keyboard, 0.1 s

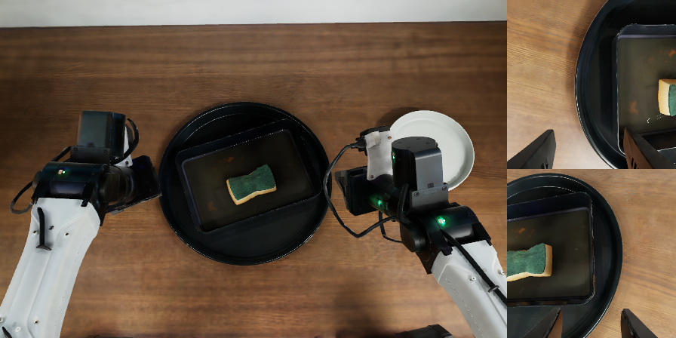R 172 738 285, -33 74 59, 94 20 28, 38. L -188 742 266, 11 94 33, 93 -22 30, 46. Camera 901, 1 93 37, 100 -1 0

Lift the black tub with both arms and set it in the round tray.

esc
